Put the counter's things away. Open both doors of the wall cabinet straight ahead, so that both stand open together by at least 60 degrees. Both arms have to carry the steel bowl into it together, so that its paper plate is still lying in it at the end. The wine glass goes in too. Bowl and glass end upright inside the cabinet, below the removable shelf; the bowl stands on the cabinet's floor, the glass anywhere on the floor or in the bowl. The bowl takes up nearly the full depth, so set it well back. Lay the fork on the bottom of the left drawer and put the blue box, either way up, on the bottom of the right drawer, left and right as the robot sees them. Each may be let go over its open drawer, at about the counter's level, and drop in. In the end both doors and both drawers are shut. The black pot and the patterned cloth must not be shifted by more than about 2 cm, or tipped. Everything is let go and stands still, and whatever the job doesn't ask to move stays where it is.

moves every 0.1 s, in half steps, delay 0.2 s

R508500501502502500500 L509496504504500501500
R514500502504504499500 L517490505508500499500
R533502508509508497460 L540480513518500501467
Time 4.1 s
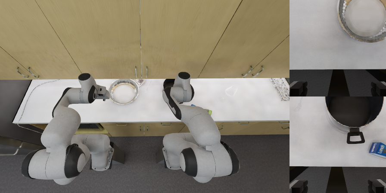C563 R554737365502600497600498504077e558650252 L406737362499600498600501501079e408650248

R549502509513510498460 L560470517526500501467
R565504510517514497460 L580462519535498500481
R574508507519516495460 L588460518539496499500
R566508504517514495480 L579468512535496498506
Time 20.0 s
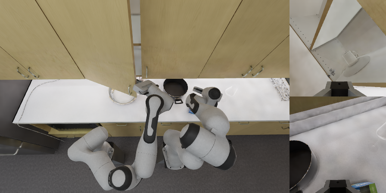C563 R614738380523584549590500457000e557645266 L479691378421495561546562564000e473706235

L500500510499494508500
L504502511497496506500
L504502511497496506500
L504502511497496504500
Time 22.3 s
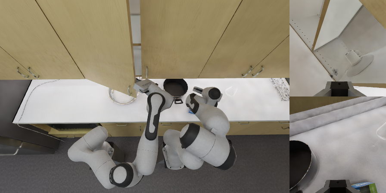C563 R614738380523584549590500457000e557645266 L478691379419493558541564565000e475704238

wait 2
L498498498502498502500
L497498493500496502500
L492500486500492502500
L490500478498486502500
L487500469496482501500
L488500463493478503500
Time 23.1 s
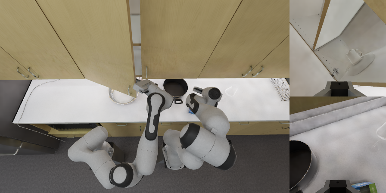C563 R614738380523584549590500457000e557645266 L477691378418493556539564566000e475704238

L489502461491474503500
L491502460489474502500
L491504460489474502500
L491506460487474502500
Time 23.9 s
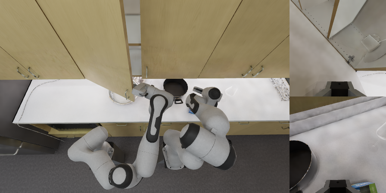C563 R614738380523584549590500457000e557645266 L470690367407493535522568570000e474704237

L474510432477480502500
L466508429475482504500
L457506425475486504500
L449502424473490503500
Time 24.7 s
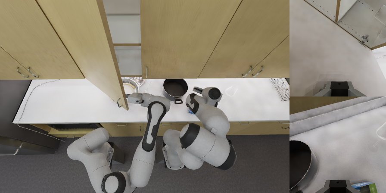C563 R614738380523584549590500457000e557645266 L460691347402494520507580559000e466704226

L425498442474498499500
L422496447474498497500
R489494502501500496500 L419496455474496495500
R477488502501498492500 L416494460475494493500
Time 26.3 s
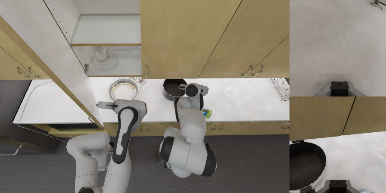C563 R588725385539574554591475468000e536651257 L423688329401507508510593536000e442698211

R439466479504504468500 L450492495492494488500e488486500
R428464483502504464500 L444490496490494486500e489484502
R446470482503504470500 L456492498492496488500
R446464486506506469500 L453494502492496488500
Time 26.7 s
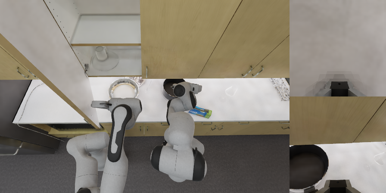C563 R577721385548568555588463470000e527656251 L415687328401512503512593535000e441697211

R441462487506506467500 L450494505492496486500
R428458491507508463500 L440492507493496484500
R447466490505506470500 L452494508492498488500
R445464492508508469500e475538467 L449492511494496487500
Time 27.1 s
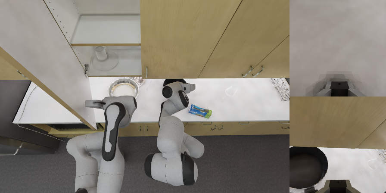C563 R566718385557560556582451470000e520662246 L408686327402517500516593534000e440695211

R441464491506508467500e479536470 L449492511494496487500
R426462493506508465500 L441490514495496485500
R440468493507506473500 L453492512494496487500
R438466493507506471500 L451492511494496487500
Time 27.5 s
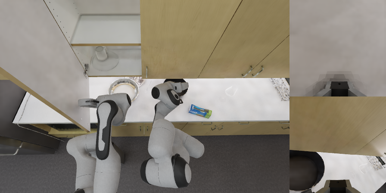C563 R557714385566550555573439468000e516667243 L401685327403523497521592534000e439694212

R436464493508508469500 L449490513494498487500e503470517
R428462493508510465500 L443490514495498485500e503466519
R419458496509510463500 L436490515497498483500
R417456497509510461500 L432490516497496481500
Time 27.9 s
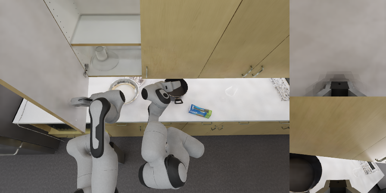C563 R546711385573540555563430467000e513671241 L394684327404528494525591534000e440692213

R427458501508510465500 L436490517497496481500
R428458503508512465500 L436488517497496481500
R426458505508514465500 L438486517497498483500
R434460504508514469500 L444484516497498485500
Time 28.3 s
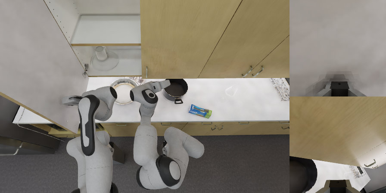C563 R532707385580527554550421465000e508675241 L384683327407536492531588535000e440688215

R430460508508514469500 L452484516499498486500
R425458509508514469500 L461482515498500487500
R433460508505514470500 L467482514498500489500
R429458511503514470500 L477482514497500491500
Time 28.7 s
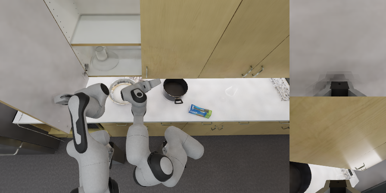C563 R520703386585515551538415462000e503678244 L376683328410541490536586536000e441685217

R425456513501516470500 L483484513497502493500e495474515
R432458514501514472500 L488484512497502493500e496478513
R427456519501516474500 L492486511
R425456523499516473500 L494488511
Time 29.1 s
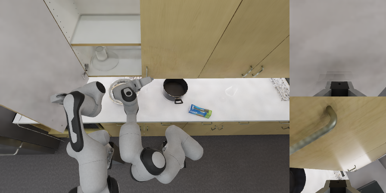C563 R510700387588506547527412461000e498681248 L374682328411544489538585536000e441683218

R433460522498516475500 L496488509
R430460530496516477500 L498488510
R428458538496516479500 L498488510
R437462535495516483500 L498490510
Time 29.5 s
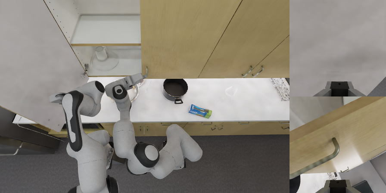C563 R497696390591498542516409461000e491685256 L373682328411545489538585536000e440682219

R440462548495516485500 L497492508
R443466559492516486500 L497496506
R454472553494514489500
R462478562496512491500
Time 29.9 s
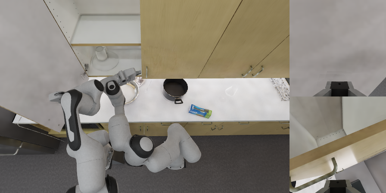C563 R489692395592494539509407463000e487687265 L373680329412546490540585535000e440681219

R471484570496512491500
R483492574497510493500
R494496576497508493500
R511502563499508494500 Le491502494
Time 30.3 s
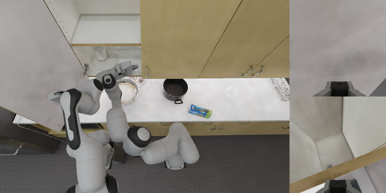C563 R483687406593493536505406466000e483689278 L372680330412546489540585535000e440680220

R521504551499506494500 Le491502494
R531504532499504494500
R531504518
R531504508 L503502496
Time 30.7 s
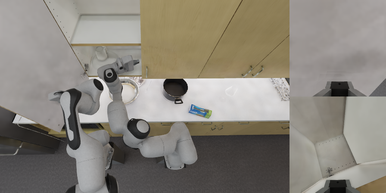C563 R486686416594492533504406467000e482691288 L372680330412546489540585535000e440680220

R532504502 L503502496
R531500497 L503502496
R529498495 L501502496
R528496493 L501502496
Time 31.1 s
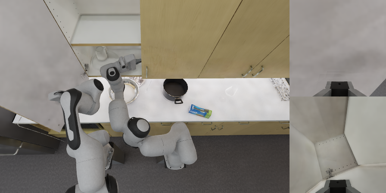C563 R490687418594492532503405468000e482691289 L372680330412546490540585534000e440680220

R524496492 L499502496
R522498492 L499502496
R524498492
R519496493
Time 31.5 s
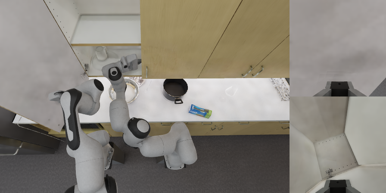C563 R493687418594492532503405468000e482691289 L373680330412546490540585534000e439680220

R516496493
R512494492
R507496493
R507496493
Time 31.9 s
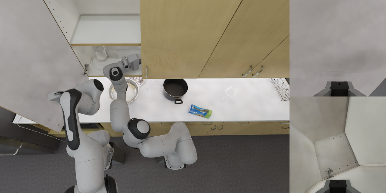C563 R494688418594492532503405469000e483691288 L372680330412546489540585535000e439680219

R507496493
R507494493
R505496495
hold
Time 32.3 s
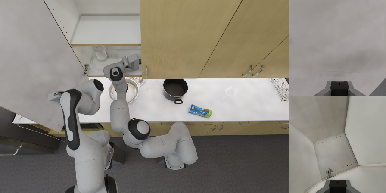C563 R495687418594492533503405469000e483691287 L372680329412546489540585535000e439680219

hold
hold
hold
hold
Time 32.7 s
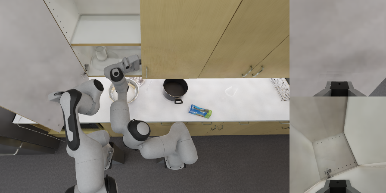C563 R495687417594491533502405468000e483691286 L372680329412546489540585535000e439680219

hold
hold
hold
R500500500500504502500
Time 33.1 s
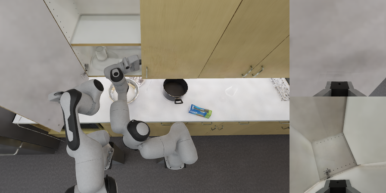C563 R495687417594490533501406467000e482691286 L372680329412546489540585535000e439680219

R501500496
R502500486500512500500
R502500478500518500500
R504500466500526498500
R503504460500530498500
R504506458498532500500
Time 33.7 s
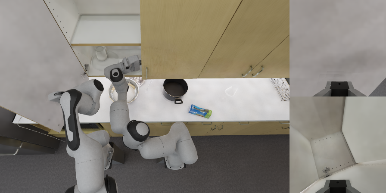C563 R496687415595489529499406466000e482692286 L372680329412546489540585535000e439680219

R502510458496534499500
R500510455494534501500
R500512453494534501500
R501512447492532501500
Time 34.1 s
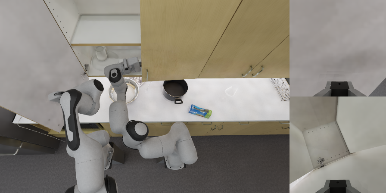C563 R498686409598486515492407465000e481695287 L372680329412546489540585535000e439680219

R504512444492532501500
R508512434490530500500
R511510429487528502500
R517510420486522501500
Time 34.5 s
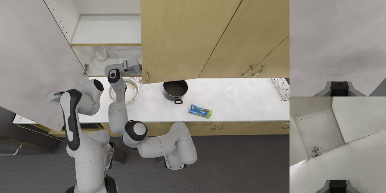C563 R499686403599484503486407466000e480697288 L372680329412546489540585535000e439680219

R524510411485518503500
R532508404483512503500
R538506401481508503500
R544504400481502503500
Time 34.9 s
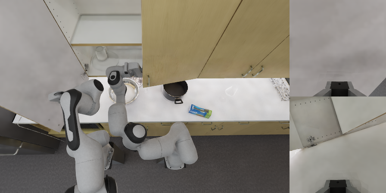C563 R501686393598482492481406471000e480697283 L372680329412546489540585535000e439680219

R550504405479496504500
R556504413477488504500
R563506420477482506500e557452374
R566510427475478506500e568448374
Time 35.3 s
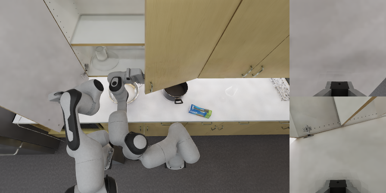C563 R506686379598482492480405475000e482696269 L372680329412546489540585535000e439680219

R570512429474478508500
R571514432476476508500
R575516436476476508500
R578518441476476508500
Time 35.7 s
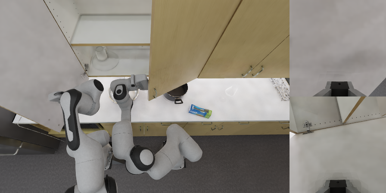C563 R513685369598483500483404478000e488692254 L372680329412546489540585535000e439680219

R579520445478476508500
R582522450478480508500
R584522452481482507500
R587520457482488507500
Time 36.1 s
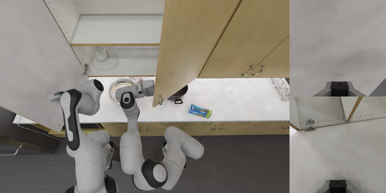C563 R524685358598487513490402482000e502688236 L372680329412546489540585535000e439680219

R591518460484492507500
R594514462487496506500
R596510465489500506500
R597508467489504506500
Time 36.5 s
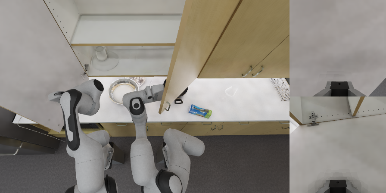C563 R537686352598493519496401485000e514686226 L372680329412546489540585535000e439680219

R597508469491506506500
R599508471491508506500
R598506473491508506500
R598506475493510507500
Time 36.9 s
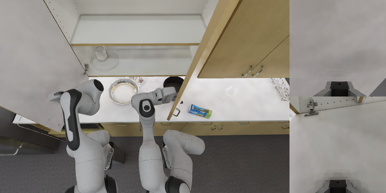C563 R551686347599499516501401485000e521687221 L372680329412546489540585535000e439680219

R598506477493510507500
R599506479493512507500e513498494
R599506481493512507500e508492499
R601504484490514508500
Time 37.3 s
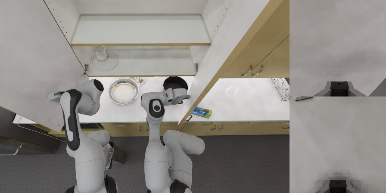C563 R565686343599503509505401484000e523689219 L372680329412546489540585535000e439680219

R600506486492514509500
R602504488492514509500
R601504490493514507500
R572504493491510504500
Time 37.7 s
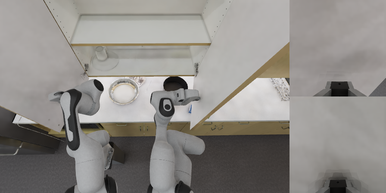C563 R580686340600509502509402483000e523688219 L372680329412546489540585535000e439680219

R566506496491508503500e492474521
R557506498491506503500e500470520
R557508502491504504500
R544512506491504504500
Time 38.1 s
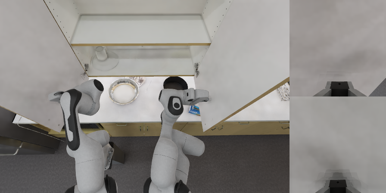C563 R592685337599512496511402482000e520687222 L372680329412546489540585535000e439680219

R539512509491504503500
R535512510491502503500
R535510510491502503500
R531510510491502503500
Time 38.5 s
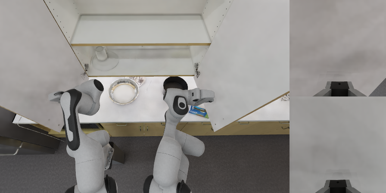C563 R598685336599513494512402482000e520685223 L372680329412546489540585535000e439680219

R529512509492502501500e513464519
R523512510492502501500e515466517
R522512512494502501500
R520512512494502501500
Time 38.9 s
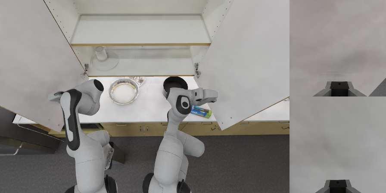C563 R602685336599514493513402483000e519683224 L372680330412546489540585535000e439680219

R520510512494502501500
R516510513494500501500
R512508512
R508508514
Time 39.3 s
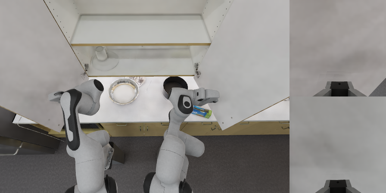C563 R604685336599515492513402483000e520682225 L372680330412546489540585535000e439680219

R506508513
R506508513
R506508511
R506508511
R504506509
